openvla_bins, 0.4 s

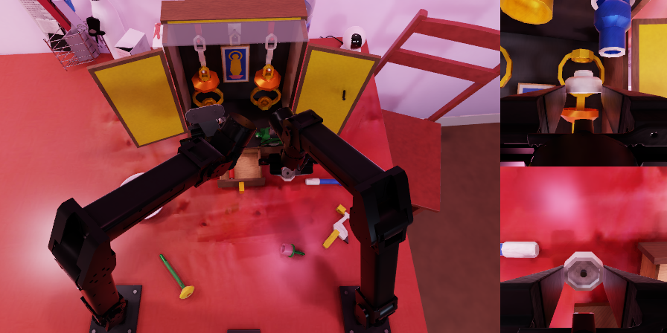R 107 20 892, -2 43 90, -100 2 -3, 40. L -94 -114 798, -21 -53 82, -97 24 -9, 40. Camera 861, 2 -43 -90

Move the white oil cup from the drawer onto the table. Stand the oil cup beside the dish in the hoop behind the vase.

128 128 128 128 128 128 0 110 112 160 126 122 132 0
